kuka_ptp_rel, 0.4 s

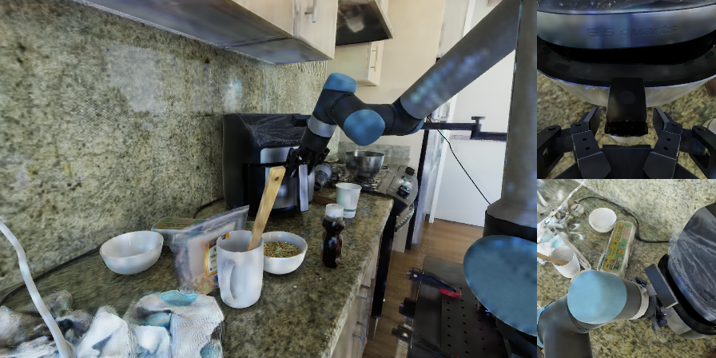R joints -214 -83 122 -159 -86 -7, 553 -191 179, 45 -22 -86, -44 -90 0, 60. Camera 212 534 357, 52 -82 -25, -84 -54 1

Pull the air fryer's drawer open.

PTP_REL {A1 0.07, A2 0.07, A3 0.17, A4 -0.03, A5 -0.01, A6 0.00}
GRIP(19.9)
